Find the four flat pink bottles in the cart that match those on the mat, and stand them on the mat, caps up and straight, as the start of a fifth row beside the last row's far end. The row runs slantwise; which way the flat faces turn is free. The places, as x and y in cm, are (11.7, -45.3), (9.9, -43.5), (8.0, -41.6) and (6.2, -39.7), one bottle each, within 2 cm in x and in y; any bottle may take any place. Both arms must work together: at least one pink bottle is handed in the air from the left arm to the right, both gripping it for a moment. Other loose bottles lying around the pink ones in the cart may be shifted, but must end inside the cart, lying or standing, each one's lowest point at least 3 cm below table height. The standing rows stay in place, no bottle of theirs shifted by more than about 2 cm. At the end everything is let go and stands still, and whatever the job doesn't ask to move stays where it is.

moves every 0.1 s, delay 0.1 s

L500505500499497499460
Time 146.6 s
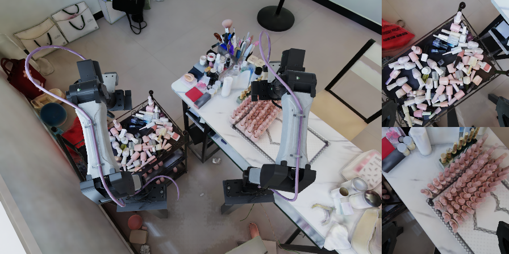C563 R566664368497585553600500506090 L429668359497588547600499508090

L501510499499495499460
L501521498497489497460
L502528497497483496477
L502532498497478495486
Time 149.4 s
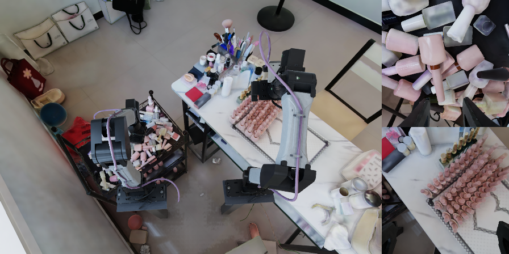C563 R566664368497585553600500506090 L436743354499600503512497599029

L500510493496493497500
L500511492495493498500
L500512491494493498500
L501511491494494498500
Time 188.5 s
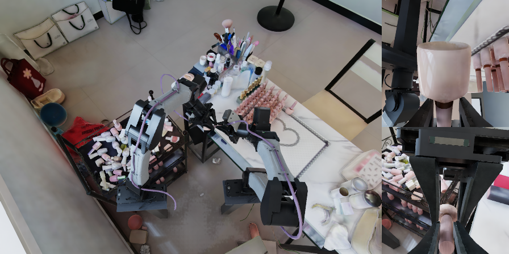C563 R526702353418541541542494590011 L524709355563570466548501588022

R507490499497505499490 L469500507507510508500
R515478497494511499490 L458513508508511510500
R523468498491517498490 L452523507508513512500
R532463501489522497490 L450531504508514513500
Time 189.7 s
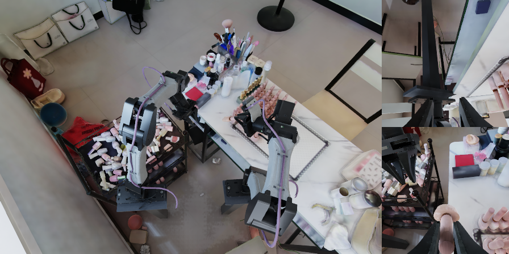C563 R543686355439552559573508568011 L501714362546584471567489573022

R539498514491517496490 L460528500504511511500
R540500513489518496490 L460527503506512511500
R536498511491516496490 L464524502506511510500
R539497513491517496490 L462525502506511510500
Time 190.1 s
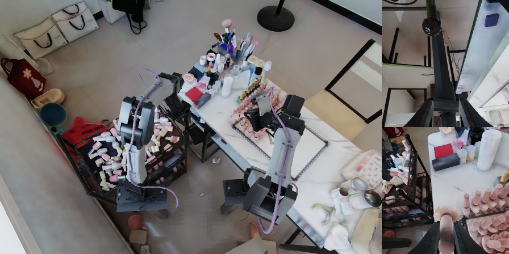C563 R555687360450560563584515552011 L492720363538588472574489567022

R542498513490519496490 L460525503507512510500
R538498512491517496490 L464521503506511509500
R541498513491518496490 L461521504507512510500
R544498513490520496490 L460521504508513510500
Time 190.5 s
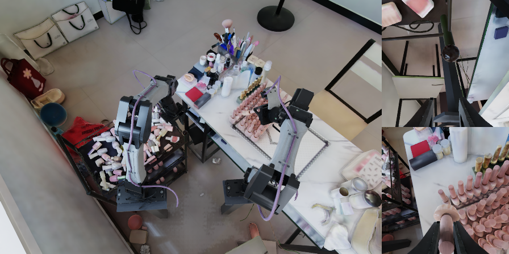C563 R564686364460565565591517539011 L485725364533591474578490562022

R539498512491517496490 L464519502507511510500
R542498512490519495490 L462519503507512510500
R545498512489520495490 L461518505509513510500
R541497511491518496490 L465515503508512509500
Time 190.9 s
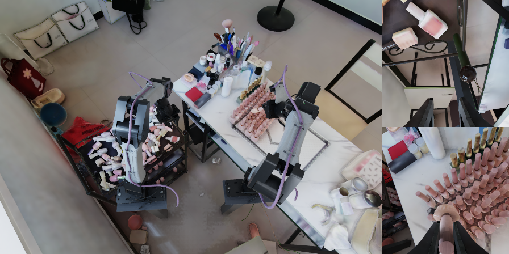C563 R573686368471571564595518524011 L477730365526594477583490555022

R544498511490519496490 L461516504508512510500
R545499511489521496490 L460516506509513510500
R541498509491518496490 L464514504508511509500
R544499510490519495490 L464517503508512510500
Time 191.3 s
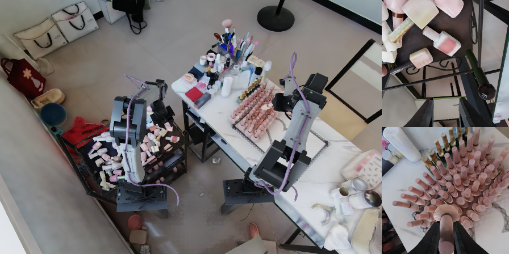C563 R585686374484578560598518504011 L468735367520596482588490546022

R547499509489521495490 L464519504509513510500
R541498508490518496490 L469517503507511509500
R544499508489520496490 L470523503508511510500
R546501507488522496490 L472528503509512511500
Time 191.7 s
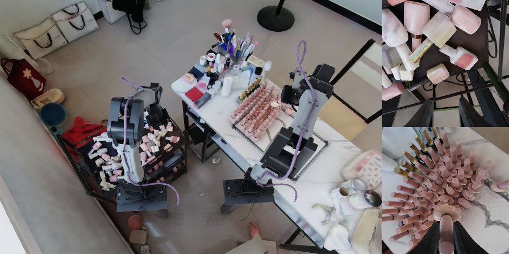C563 R595686379494583555598515487011 L461740367515598487592491539022

R540500505490519496490 L476525501507511510500
R539510503489520496490 L476527502508511510500
R538518499487522496490 L476531505509512510500
R536529499486524495490 L477531501507511510500
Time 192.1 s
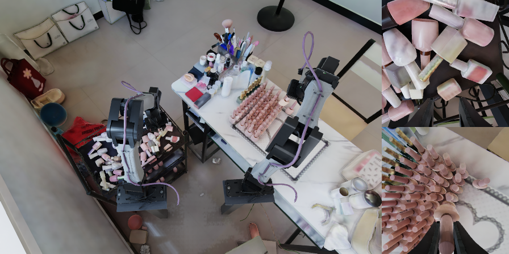C563 R605687383504588548595512470011 L458746368510599493595493530022

R532538498486525495490 L479527500506509510500
R525529496489520494490 L482520501504506509500
R521531498491516494490 L483516499502504508500
R520530500493513494490 L485513497500503507500
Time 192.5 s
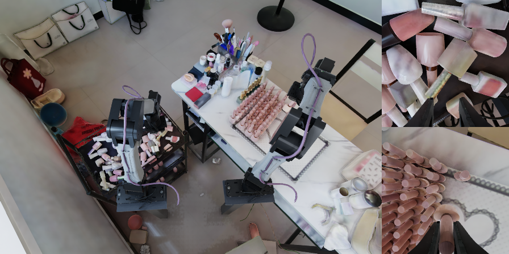C563 R611697383513593535587507451011 L456751369506600500597494524022

R518531500494511495490 L485512494498503507500
R517529501495508495490 L485512491497502507500
R515524502497506495490 L485512490496502507500
R514519503498504495490 L486512490496502506500
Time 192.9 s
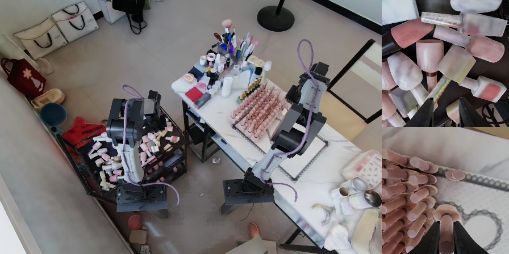C563 R613705383516594530583504444011 L456751370505600502597494523022

R513516502498503495490 L486512490496502506500
R512515502498502496490 L486512490496502506500
R511513501498502496490 L486511491496502506500
R511513500497502496490 L486511490496502506500
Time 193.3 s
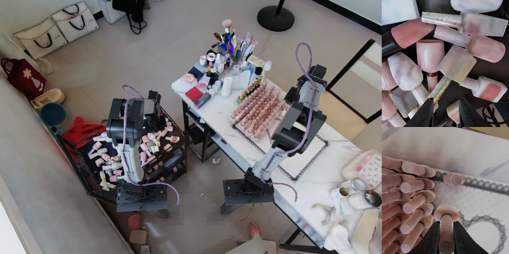C563 R614709384517594531582504443011 L455752370505600502597495522022

R510513499497502496490 L488510491497501506500
R510514499497502496490 L490508492498501505500
R510513498497502497490 L491507493498501505500
R510510498497502497490 L491506494498501504500
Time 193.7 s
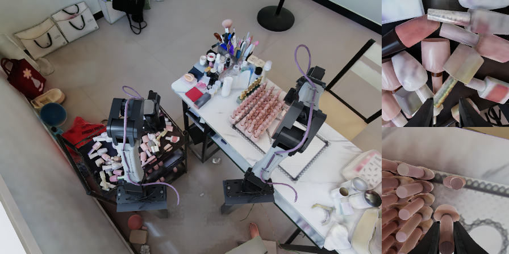C563 R615712385518593531582503442011 L454753369504600500597496522022

R509507498497502497490 L492506494498501504500
R509506497497502497490 L492506494498501504500
R509506497497502497490 L492506494498501504500
R508506497497502497490 L492506494498501504500
R508506497497502497490 L492506494498501504500
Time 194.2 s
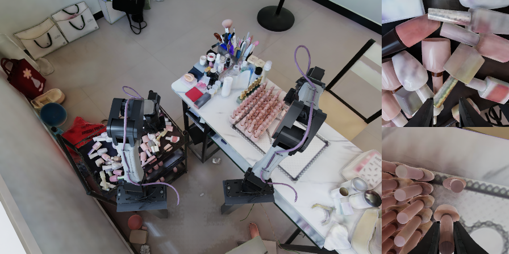C563 R615712385518593531582503442011 L454753369503600500597497522022

R508506496496502497490 L493505495498501504500
R508506496496502497490 L494504496498501503500
R508506496496502497490 L496502498
R508506496496501497490 L498501499
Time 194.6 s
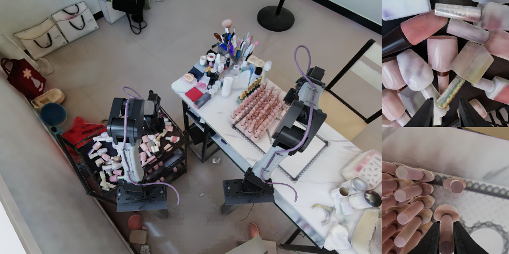C563 R615712385518593531582504442011 L453754368500600499598500521022

R508506496496501497490 L498501499
R508506496496501497490
R508506496496502497490
R508506496496502497490
R507505496497501497490
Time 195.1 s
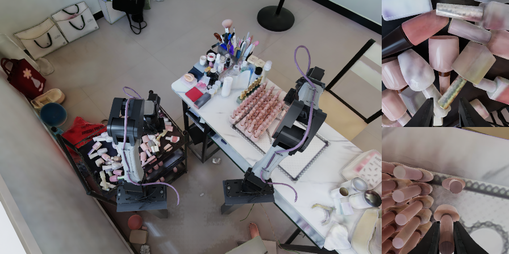C563 R615713385518593530581503442011 L452754368500600499598500521022

R507502497498501497490
R506502497498501497490
R506502497498501497490
R506502497498501498490
R506502497498501498490
R506502497498501498490
R505502497498501498490
R505502497498501498490
R505502497498501498490
R505502497498501498490
R506504499498501498490 L500502500501500500478
R506505501498501498490 L499505501502500500478
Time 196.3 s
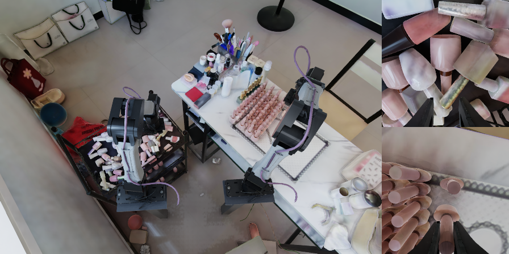C563 R616713385519594530581502442011 L452754367500600498598501521022

R506506503 L499508501502500500492
R506505505 L499511501
R506502505 L499510501503500500500
R507501506 L499510502503500500500
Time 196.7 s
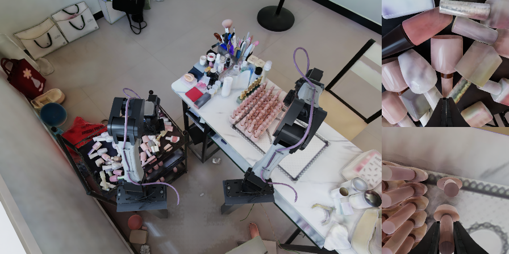C563 R616716385519594527581501441011 L452756367499600498598501521000

R507500507 L500509503503500500500
R506500508 L500509504
R506500507 L500510503
R506499507 L500510502
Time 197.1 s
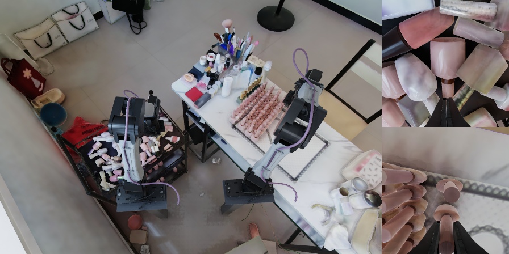C563 R617718385519594527581500441011 L451758367499600499598501521000

R506498507501501497490 L500509502
R506499506 L501509502
R505500506 L500510502
R505500505 L500508502
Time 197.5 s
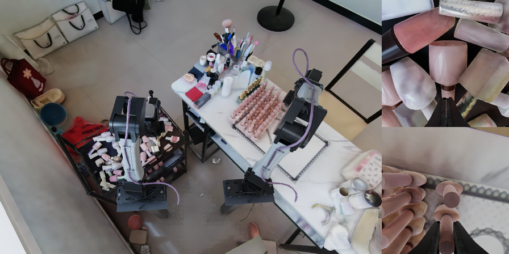C563 R617718386520594527581500441011 L451761367499600499598501521000

R504500504 L500505501
R504500504 L500502502
R503500504 L500501502
R503500503
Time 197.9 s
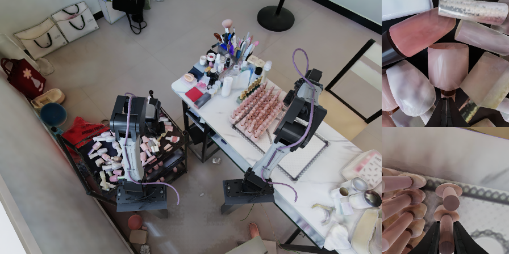C563 R618718386520594528581500441011 L451763367499600499598501521000

R503500503
R503500503
R503500503
R503500503
R503500503
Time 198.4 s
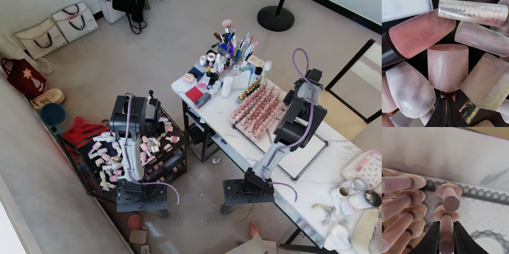C563 R618718386521594528581500441011 L451763368499600500598501521000

R502500502
hold
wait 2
L500500499500500500525
L500500500500500500525
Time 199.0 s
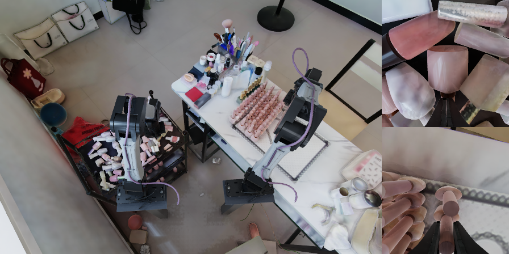C563 R618718387521594528581499441011 L451763368499600501598500521000

L500500500500500500518
hold
hold
hold
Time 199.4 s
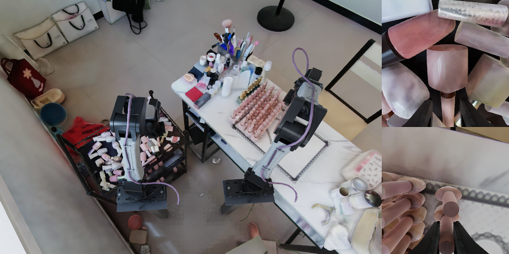C563 R618718387522594528580499441011 L451763368499600501598500521024

L502502498
L503503497
L504505496
L504507496
L504509497
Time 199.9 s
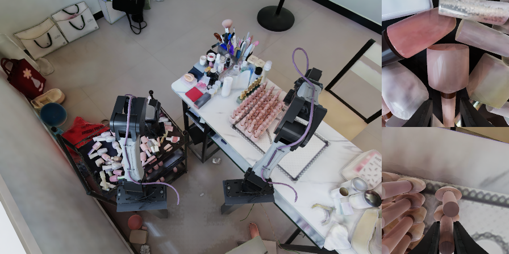C563 R618718387522594528580499441011 L451764367499600501598500521024

L503509497
L503510497
L503510497
L503510497
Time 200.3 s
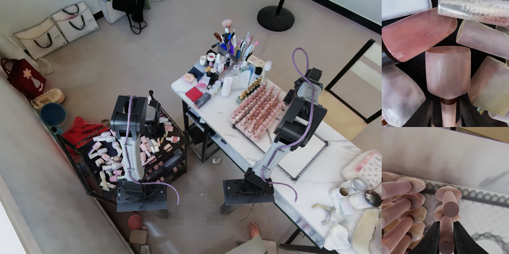C563 R618718387522594528580499441011 L451765367499600502598500521024

L503508497
L503506496
L503504496
L503504496
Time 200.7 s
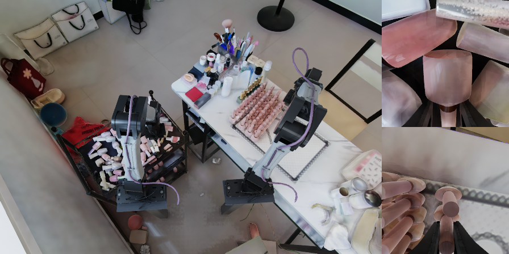C563 R618718387522594528580499441011 L451767368499600502598500521024

L503504496
L503504496
L503504496
L503504496
L502503496
L501501497
L500500498
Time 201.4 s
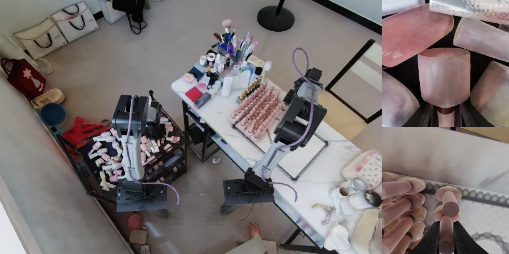C563 R618718387522594528580499441011 L452768367499600501598500521024

hold
hold
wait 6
R500499500500500500540 L500500499499500500476
R500498500500500500540 L500500499500500500476
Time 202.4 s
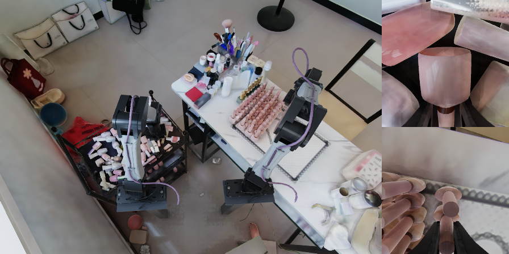C563 R618718387522594527580499441016 L452768367499600501598500521019

R499486499500500500540 L500500500500500500487
R498472499500499500515 L500500500500500500487
R494459497502497500509 L500500500500500500487
R488452493504495501500
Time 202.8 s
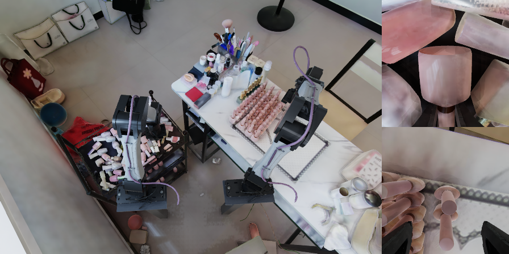C563 R619715387522594526580498440063 L452768366499600501598501521013

R486460491503494501500
R476464488507489501500 L500497499
R468470487511483502500 L501495499
R458477482513478503500 L501485497
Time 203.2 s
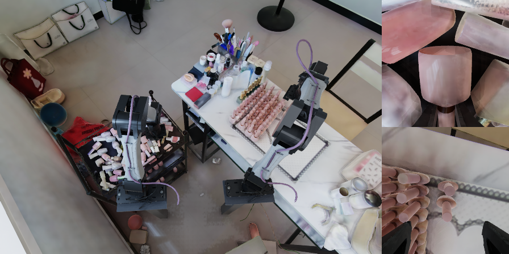C563 R616707385520594529583499444064 L452768366499600501598501521013

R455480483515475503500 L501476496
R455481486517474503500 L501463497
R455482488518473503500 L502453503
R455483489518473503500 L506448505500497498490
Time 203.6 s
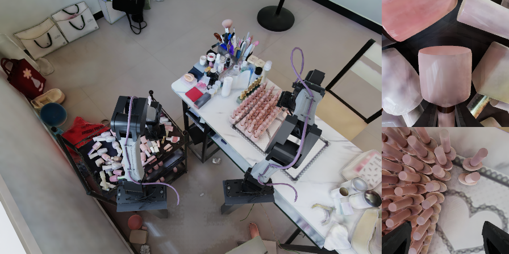C563 R603703377509591541593507463064 L452763364499600498598501521013

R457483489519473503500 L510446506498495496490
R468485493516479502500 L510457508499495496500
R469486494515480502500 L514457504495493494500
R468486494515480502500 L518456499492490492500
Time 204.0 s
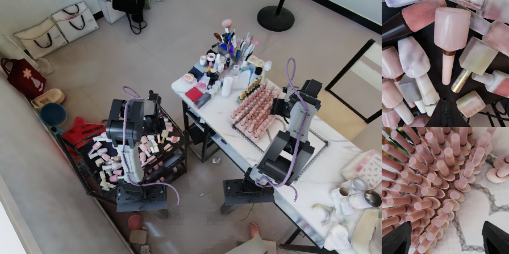C563 R592701372497585552598513484064 L453751365500600497597501525000

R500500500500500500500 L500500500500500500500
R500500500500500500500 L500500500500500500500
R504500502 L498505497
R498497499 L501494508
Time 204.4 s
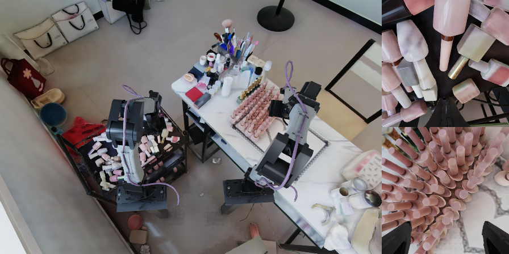C563 R590701372494585553599514490064 L455748363501600491596501529000

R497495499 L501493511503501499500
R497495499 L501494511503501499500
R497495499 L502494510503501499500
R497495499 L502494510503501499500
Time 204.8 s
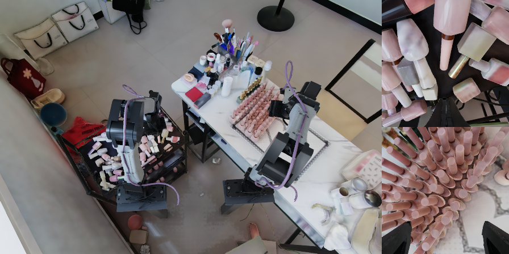C563 R591702372494585553599514490064 L455748363501600491596501529000

R497495499 L501495509503501499500
R497495499 L501495509503501499500
R497495499 L501497511505502500525
R496496499 L500500513508503500525
R496498500 L499502514510504500518
R497500500 L499501513509503500500
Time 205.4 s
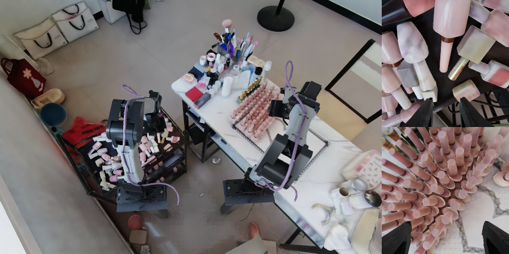C563 R590700371494584554599513490064 L454749363501600492596501529024

R497500500 L499499516510504500500
R497500500 L499498519512505501500
R497500500 L499500518513505501500
R497500500 L499500519514505501500
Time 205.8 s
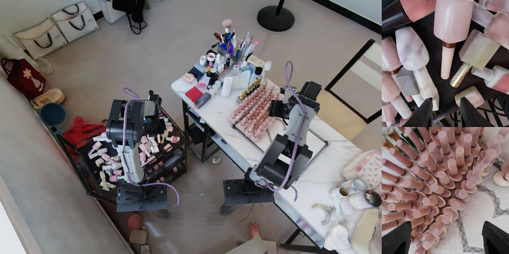C563 R590700371494584554599513490064 L454751364500600496596501527024

R497500500 L500498522515506501500
R497500500 L500496524516506500500
R497500500 L500496525517506500500
R497500500 L500495525517506500500
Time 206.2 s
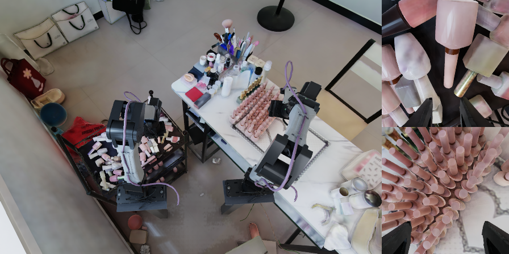C563 R590701371494584554599513490064 L453755364498600502597501524024

R498499501 L500495526517506501500
L500494527517506501500
L500494527517506501500
L500493526516505501500
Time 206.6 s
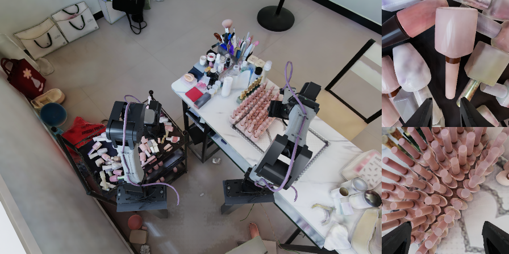C563 R590701371493584554599514490064 L452758365497600509598501521024

L501494526515505500500
L501494526513504500500
L501496524512504500500
L501496521510503500500
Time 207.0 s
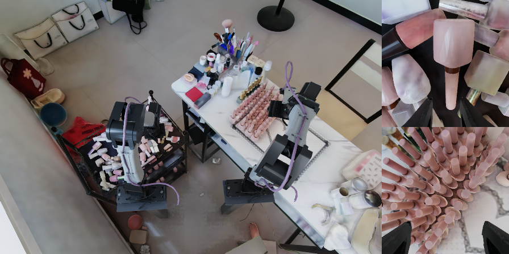C563 R590701371493584554599514491064 L452759367497599517598500518024

L500499517508503500500
L500502515506502500500
L500503514505502500500
L501504513505502500500
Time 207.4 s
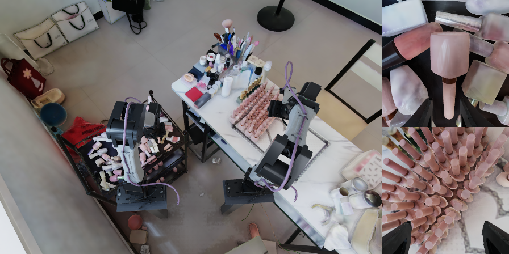C563 R590700371493584554599514491064 L452760369497598520599500517024

L501504514505502500500
L501503515505502500500
L500503515505502500500
L500503516506502500500
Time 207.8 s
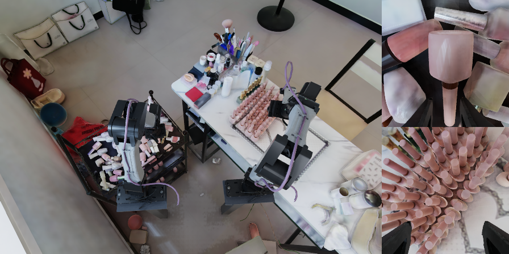C563 R590700371493584554599514491064 L452762369497598520599500517024

L501501517506502500500
L500501517506502500500
L500500517506502500500
L500499517506502500500
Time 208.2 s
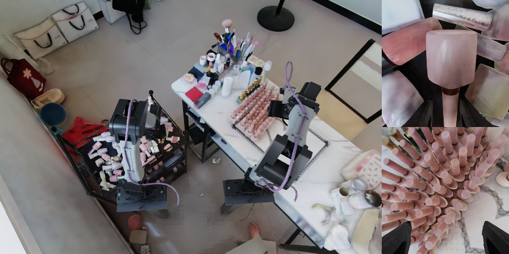C563 R590700371493584554599514491064 L452765369497598520599500517024

L500497517506502500500
L500495516506502500500
L500495516506502500500
L500495516505502500500
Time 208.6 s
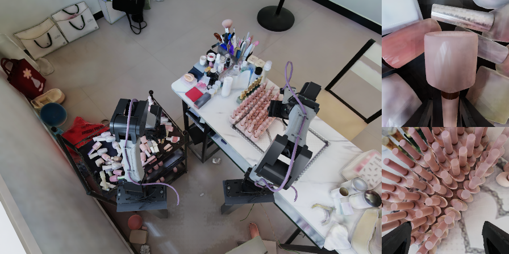C563 R590700371493584554599514491064 L452766370497598520599500516024

L500495515505502500500
L500495515505502500500
L500495515505501500500
L500495515505501500500
L500495515505501500500
L500495515505501500500
L500495515505501500500
L500495514505501500500
L500496511504501500500
L500498507
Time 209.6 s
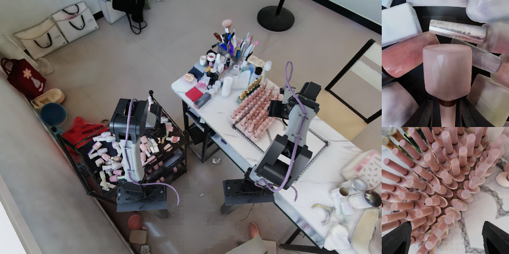C563 R590700371493584554599514491064 L452765372497597523599500516024

L499499504
L499499504
L500499504
L500499503
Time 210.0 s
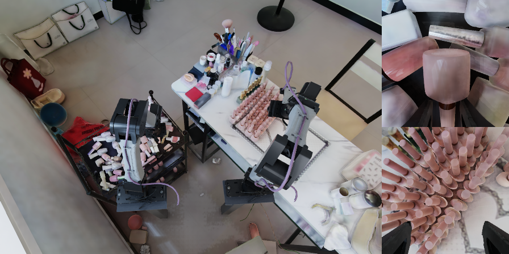C563 R590700371493584554599514491064 L452765373497597524599500515024

L500499503
L500499503
L500499503
L499499503
L500499503
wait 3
L500500501
L500501501
L500502501
L500503501
L500502501
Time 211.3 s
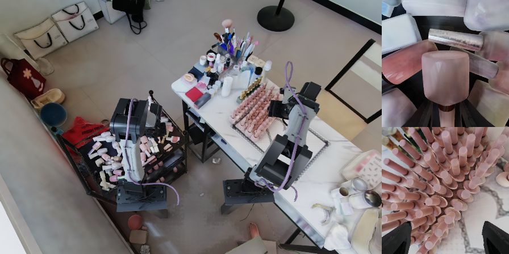C563 R590700371493584554599514491064 L452765373497597524599499515024

hold
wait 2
L500501499
L500503497
L500504495
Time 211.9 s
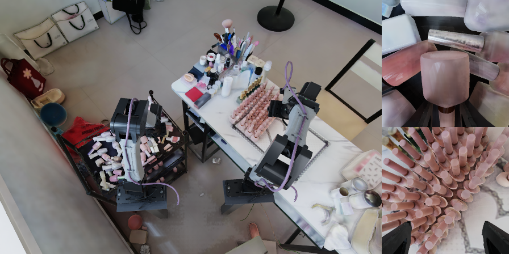C563 R590700371493584554599514491064 L452765374497597525599499515024

L499506492
L499506491
L499505491
L499504491
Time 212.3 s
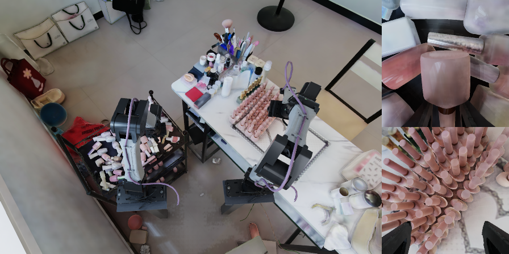C563 R590700371493584554599514491064 L452766374497596526599499515024

L499503491
L499504491
L499503491
L499503491
L499503491
L499503491
L500503491
L500503493
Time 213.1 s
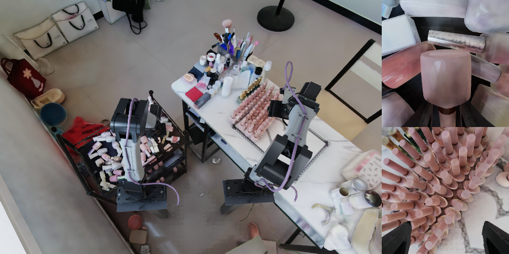C563 R590700371493584554599514491064 L452766373497597526599499515024

L500501496
L500501498
L500501498
L500501498
L500501498
L500501498
L500501498
L500501498
L500501498
L500501498
L500500498
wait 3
L501500499500500500476
